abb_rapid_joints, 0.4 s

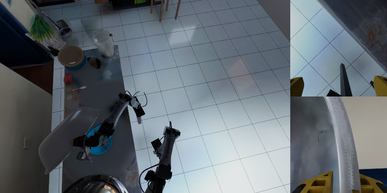R joints 35 103 105 -9 57 -77, 477 -64 433, 93 -37 -8, 3 -14 99, 13. L joints 44 58 65 -73 5 12, 162 367 225, 35 21 -91, 52 -85 0, 77. Camera 125 181 1302, -18 -34 -93, -88 47 0
T_ROB_R: MoveAbsJ [35.5,103.3,104.7,-9.3,56.8,-76.8], vmax, fine, tool0;
T_ROB_R: g_MoveTo 13.3;
T_ROB_L: MoveAbsJ [44.3,58.1,64.8,-73.1,5.1,11.6], vmax, fine, tool0;
T_ROB_L: g_MoveTo 77.5;

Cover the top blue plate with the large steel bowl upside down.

T_ROB_R: MoveAbsJ [36.6,102.2,100.3,-8.2,67.7,-80.7], vmax, fine, tool0;
T_ROB_R: g_MoveTo 0.0;
T_ROB_L: g_MoveTo 78.0;
